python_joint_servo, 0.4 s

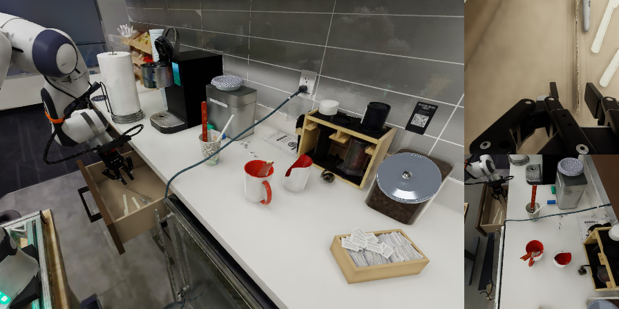R joints 32 44 21 -114 -57 120 -18, 371 320 66, 21 -54 -82, -93 -37 1, 35. Camera 245 -581 722, 52 65 -55, 78 -62 1
arm.servo_j([0.550, 0.760, 0.359, -1.987, -0.989, 2.095, -0.306])
arm.gripper.move(0.035)

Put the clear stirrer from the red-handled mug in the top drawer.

arm.servo_j([0.551, 0.752, 0.360, -1.993, -0.987, 2.095, -0.300])
arm.gripper.move(0.034)
